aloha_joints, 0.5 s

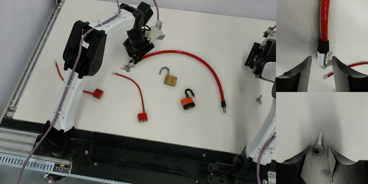R joints -10 121 63 25 -1 0, 514 -398 20, 83 -14 -54, -17 -99 0, 33. L joints -23 136 112 -57 8 28, 430 117 34, 13 -18 -98, -79 -62 1, 40. Camera -197 6 867, 48 7 -87, 16 -99 1
[-0.409, 2.367, 1.962, -0.991, 0.135, 0.487, 0.44, -0.179, 2.111, 1.095, 0.441, -0.012, -0.006, 0.36]

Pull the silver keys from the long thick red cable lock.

[-0.430, 2.423, 1.928, -0.947, 0.180, 0.497, 0.43, -0.125, 1.982, 1.083, 0.321, 0.033, 0.024, 0.38]
